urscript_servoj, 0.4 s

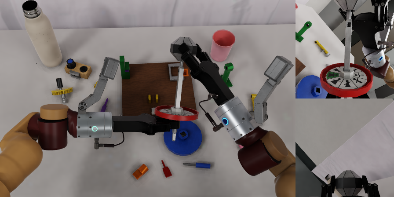R joints 28 28 -41 -87 79 -12 6, 607 -77 238, 86 47 22, 48 -59 -65, 54. L joints -60 34 82 -62 -92 24 -54, 489 -35 121, 3 -98 -17, -67 -15 73, 20. Camera 172 42 774, 51 -3 -86, -6 -100 0
servoj([0.4903, 0.4944, -0.7071, -1.5143, 1.3783, -0.2071, 0.1049]) # right
rq_move(59) # right
servoj([-1.0436, 0.5975, 1.4306, -1.0779, -1.6126, 0.4153, -0.9405]) # left
rq_move(183) # left

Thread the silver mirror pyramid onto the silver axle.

servoj([0.4597, 0.5026, -0.7143, -1.5302, 1.3698, -0.2249, 0.1101]) # right
rq_move(208) # right
rq_move(255) # left
